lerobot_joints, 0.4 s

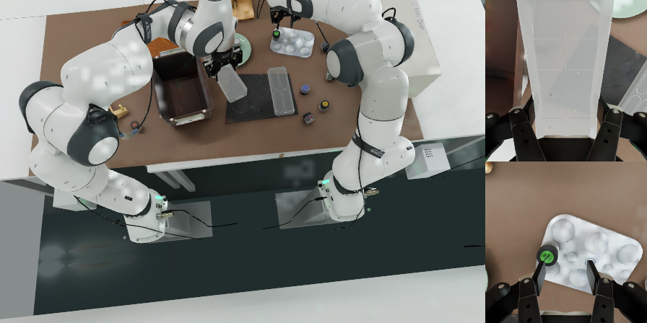R joints 12 30 0 -87 -1 118 13, 678 -253 77, 0 0 -100, 2 -100 0, 57. L joints -31 2 -18 -113 -1 115 -66, 400 21 176, -4 -1 -100, 38 -93 0, 70. Camera -209 7 1086, 28 -2 -96, -10 -99 -1
{"right_j1.pos": 11.9, "right_j2.pos": 30.4, "right_j3.pos": 0.4, "right_j4.pos": -87.1, "right_j5.pos": -1.2, "right_j6.pos": 117.6, "right_j7.pos": 13.4, "right_grip.pos": 64, "left_j1.pos": -30.7, "left_j2.pos": 1.6, "left_j3.pos": -17.7, "left_j4.pos": -113.4, "left_j5.pos": -0.7, "left_j6.pos": 115.1, "left_j7.pos": -66.3, "left_grip.pos": 80}

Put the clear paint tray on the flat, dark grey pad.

{"right_j1.pos": 12.4, "right_j2.pos": 30.8, "right_j3.pos": 0.8, "right_j4.pos": -86.6, "right_j5.pos": -1.5, "right_j6.pos": 117.5, "right_j7.pos": 14.3, "right_grip.pos": 65, "left_j1.pos": -33.0, "left_j2.pos": 6.5, "left_j3.pos": -19.6, "left_j4.pos": -113.8, "left_j5.pos": 3.5, "left_j6.pos": 121.1, "left_j7.pos": -64.4, "left_grip.pos": 35}
